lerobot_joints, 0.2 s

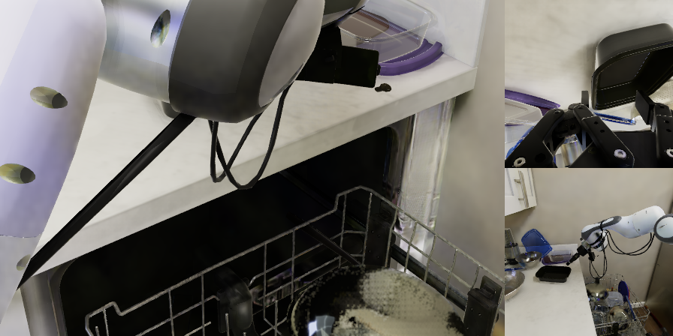R joints 8 40 23 -85 42 144 -68, 689 445 90, 13 72 -68, -89 39 24, 56. Camera 52 -270 568, 54 61 -57, 75 -66 0
{"j1.pos": 8.1, "j2.pos": 40.2, "j3.pos": 23.3, "j4.pos": -85.3, "j5.pos": 42.3, "j6.pos": 144.4, "j7.pos": -68.1, "grip.pos": 64}

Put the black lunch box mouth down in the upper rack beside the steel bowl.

{"j1.pos": 11.9, "j2.pos": 47.0, "j3.pos": 22.1, "j4.pos": -78.9, "j5.pos": 40.1, "j6.pos": 147.0, "j7.pos": -67.4, "grip.pos": 65}
